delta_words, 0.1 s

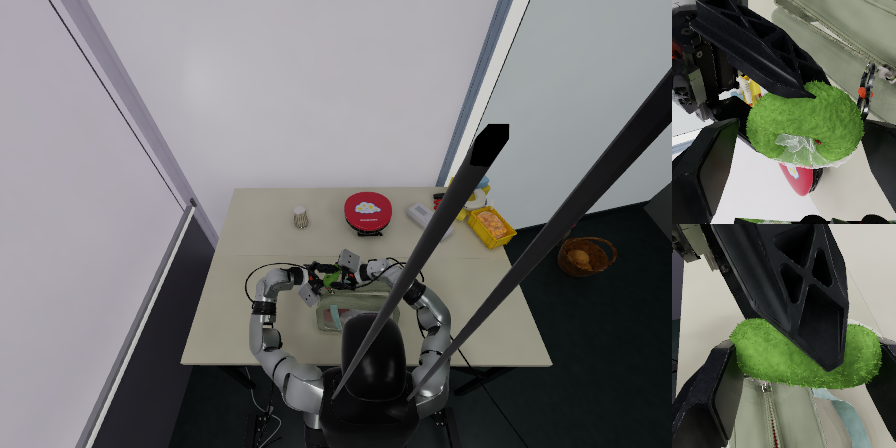R -24 808 441, -86 47 18, 21 0 98, 61. L -31 804 436, 83 49 26, -48 87 -11, 72. Camera 1042, -1 78 62, 100 2 0

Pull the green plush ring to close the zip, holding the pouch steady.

R right 7 down 2 near 3 tipaway 0 close 41 L left 25 up 12 near 9 tipnear 7 ccw 4 tipright 2 open 9
